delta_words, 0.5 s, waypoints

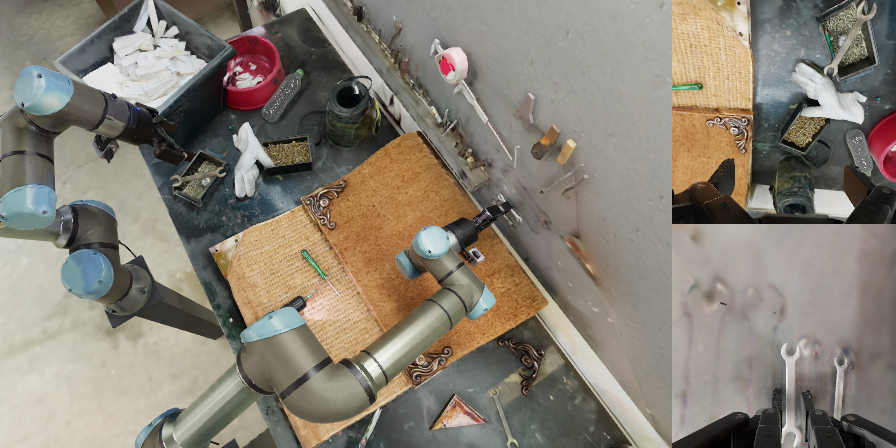R 444 978 415, 87 0 50, 2 100 -2, 17. L -346 788 496, 41 88 25, -55 3 83, 88. Camera 1210, 0 93 35, 100 0 0

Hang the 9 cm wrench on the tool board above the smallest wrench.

R down 9 tipaway 0 close 17
